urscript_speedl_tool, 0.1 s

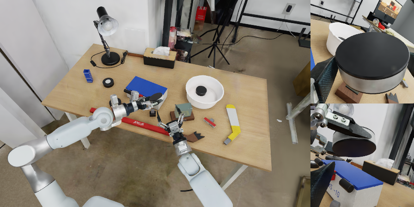R 55 767 561, -33 -23 91, 93 -26 27, 96. L 15 754 611, 89 9 45, 43 -52 -74, 76. Camera 952, 0 79 61, 100 0 0

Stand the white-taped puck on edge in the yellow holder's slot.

speedl(in_tool([0.015, -0.043, -0.005, 0.08, 0.07, -0.06]), a=5) # right
rq_move(7) # right
speedl(in_tool([0.004, 0.004, -0.001, 0.00, 0.00, 0.00]), a=5) # left
rq_move(165) # left
